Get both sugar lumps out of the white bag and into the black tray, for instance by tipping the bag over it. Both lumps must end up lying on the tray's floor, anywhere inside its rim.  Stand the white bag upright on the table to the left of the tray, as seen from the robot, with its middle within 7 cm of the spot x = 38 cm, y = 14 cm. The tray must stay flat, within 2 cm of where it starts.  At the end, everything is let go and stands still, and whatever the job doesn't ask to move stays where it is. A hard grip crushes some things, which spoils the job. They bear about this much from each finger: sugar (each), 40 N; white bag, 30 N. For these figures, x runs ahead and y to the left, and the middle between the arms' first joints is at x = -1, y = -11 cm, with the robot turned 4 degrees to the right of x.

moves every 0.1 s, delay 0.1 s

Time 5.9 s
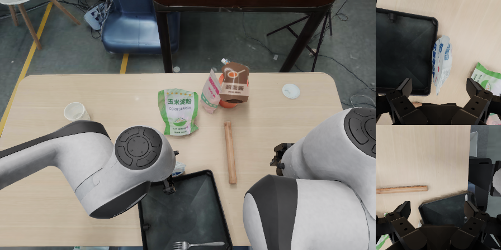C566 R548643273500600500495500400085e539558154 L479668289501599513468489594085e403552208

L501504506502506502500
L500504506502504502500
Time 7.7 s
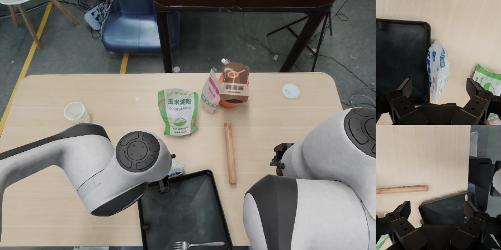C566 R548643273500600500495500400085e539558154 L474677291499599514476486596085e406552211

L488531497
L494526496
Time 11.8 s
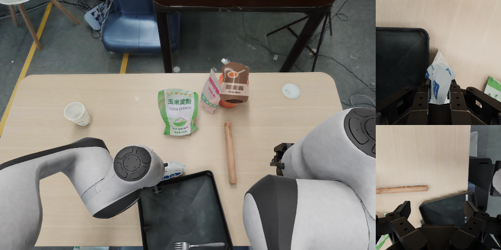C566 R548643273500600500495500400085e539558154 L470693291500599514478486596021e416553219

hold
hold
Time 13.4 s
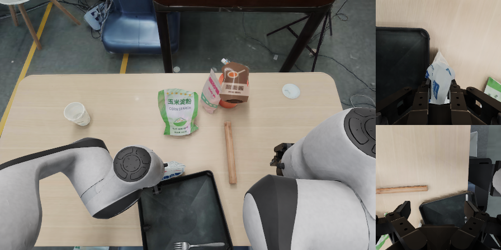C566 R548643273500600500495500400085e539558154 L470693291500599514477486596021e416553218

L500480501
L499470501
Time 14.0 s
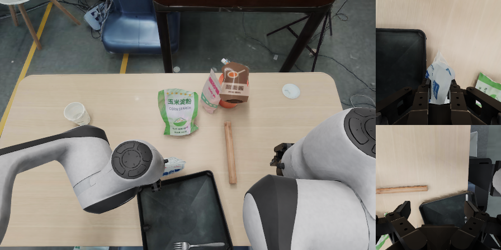C566 R548643273500600500495500400085e539558154 L470681292499599516477484596021e400554216

L498488495
L497497494
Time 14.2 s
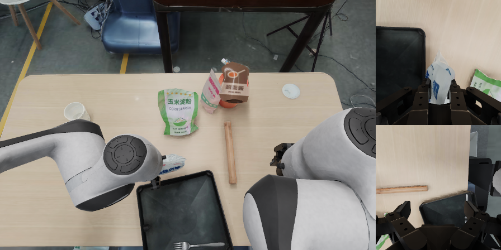C566 R548643273500600500495500400085e539558154 L471678292501599516476485596021e395555216

L498501494
L498501495
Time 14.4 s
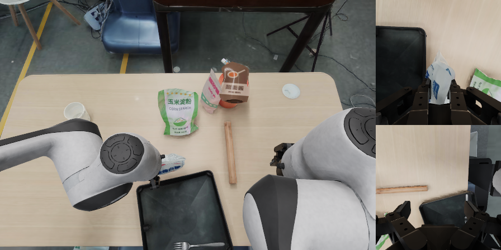C566 R548643273500600500495500400085e539558154 L470677292502599515476485596021e394556216

L499501495
L500501497
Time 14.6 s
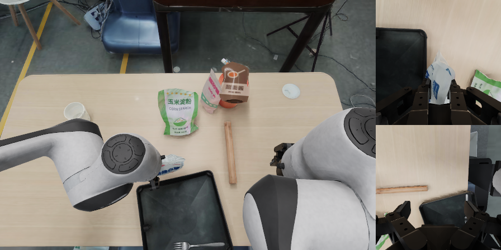C566 R548643273500600500495500400085e539558154 L470678291500599515476486596021e394556216

L500500498
hold
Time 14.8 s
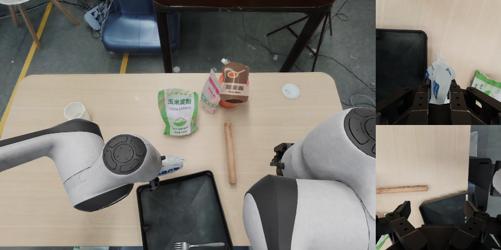C566 R548643273500600500495500400085e539558154 L470678291500599515476486596021e394556216

hold
hold
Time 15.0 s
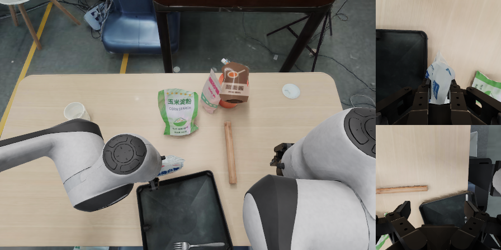C566 R548643273500600500495500400085e539558154 L470678291500599515476486596021e394556216

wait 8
L499496487493495501500
L499491475486491501500
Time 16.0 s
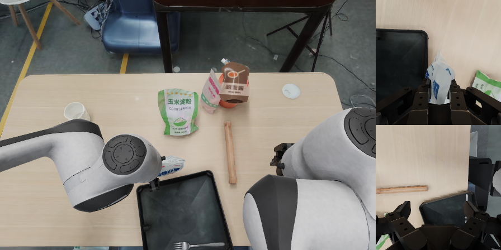C566 R548643273500600500495500400085e539558154 L470678291500599514476486596021e393556216

L501486465481486501500
L504481462479484501500
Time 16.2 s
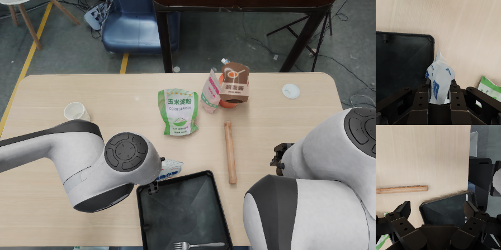C566 R548643273500600500495500400085e539558154 L469678286497600507472493596021e391556216

L506479462478484501500e483508507
L507480462478483501500e487507509
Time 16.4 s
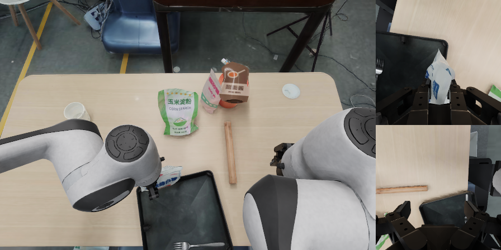C566 R548643273500600500495500400085e539558154 L468676280496600496465502593021e389558216

L508481463478483501500
L508483464477483501500
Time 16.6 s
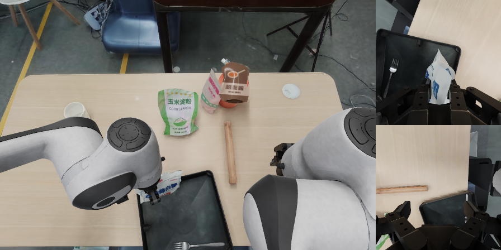C566 R548643273500600500495500400085e539558154 L469673273496598482455514588021e386559218

L509484466477483501500
L510484467477482501500
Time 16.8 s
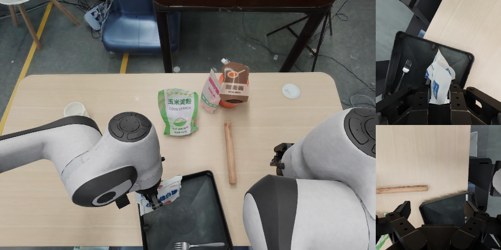C566 R548643273500600500495500400085e539558154 L469672268497596474450521584021e385559219

L511485469477482502500
L511485471477482502500
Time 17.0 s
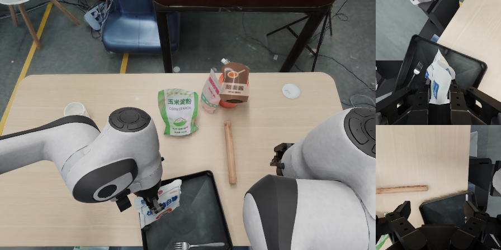C566 R548643273500600500495500400085e539558154 L470670262499592460441532574021e385560220

L512486473477482502500
L513487475477482502500
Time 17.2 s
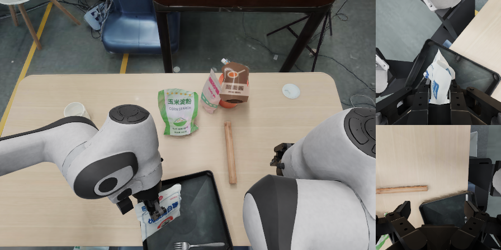C566 R548643273500600500495500400085e539558154 L471669258501588453436537568021e385560221

L514488478477482502500
L515490480477482503500
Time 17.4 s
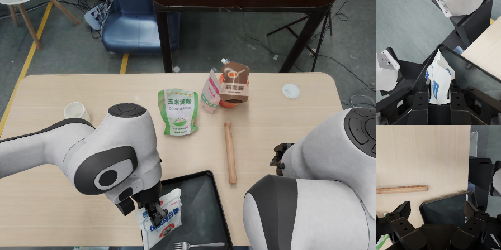C566 R548643273500600500495500400085e539558154 L473667253505582443431544557021e385561222

L515491483477482503500
L516491485477482504500
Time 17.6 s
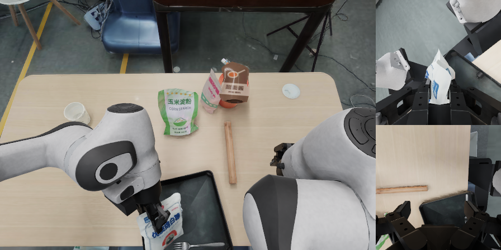C566 R548643273500600500495500400085e539558154 L474666249510575434426550546021e386561224

L516492488477482504500
L516492491477482504500
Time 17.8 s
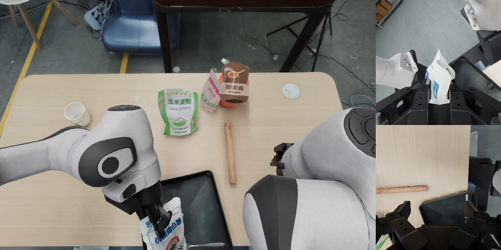C566 R548643273500600500495500400085e539558154 L476666246515567427422553533021e387561226

L517493494478482503500
L517494496478482503500e525496512
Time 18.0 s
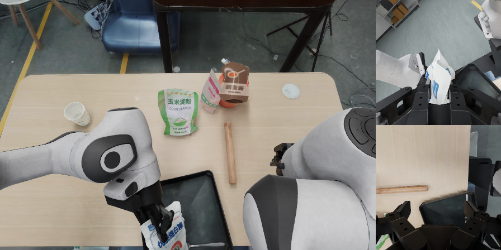C566 R548643273500600500495500400085e539558154 L477665243520558421419555520021e389561228

L517494499478482503500e522499514
L517495501478482504500
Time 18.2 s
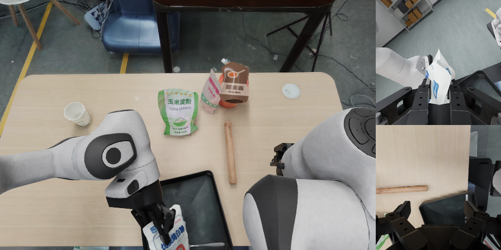C566 R548643273500600500495500400085e539558154 L479665241526549417418556507021e390562231

L517496505478482504500
L518496507478482503500
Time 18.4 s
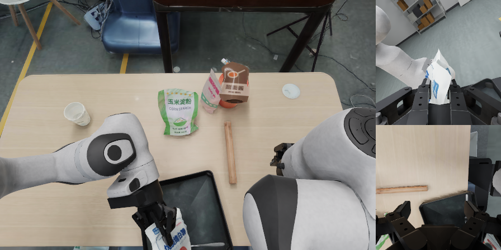C566 R548643273500600500495500400085e539558154 L481665240532540414416554494021e392563234

L518495509478481503500
L519494511477481502500
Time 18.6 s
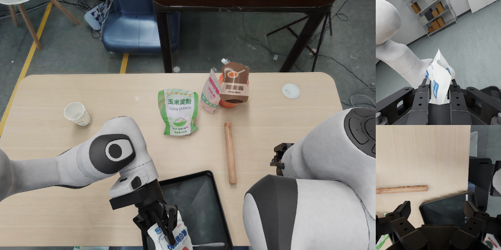C566 R548643273500600500495500400085e539558154 L482666239538532413416551482021e392564237

L519494514476480501500
L519496516476480501500
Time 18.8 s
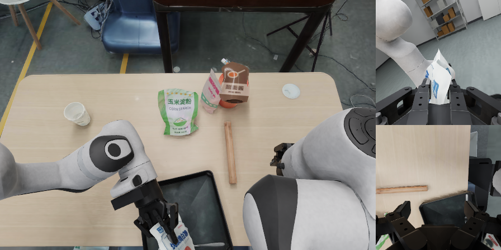C566 R548643273500600500495500400085e539558154 L484667240545521413417545468021e391567241

L520497520476479500500
L520500523476479501500
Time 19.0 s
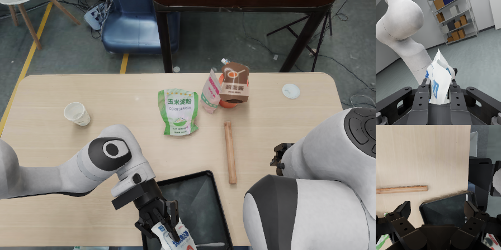C566 R548643273500600500495500400085e539558154 L486667240552512415419540456021e388571245

L520502526476478501500
L520504528476478501500
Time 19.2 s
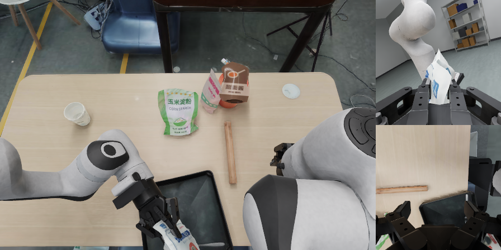C566 R548643273500600500495500400085e539558154 L487667242557505418422535448021e386574247

L519505531476478501500
L518506532477479501500
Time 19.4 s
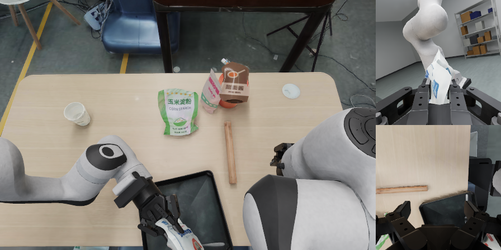C566 R548643273500600500495500400085e539558154 L489668244564497424427527437021e383578250

L516508534477479502500
L515509536477479502500
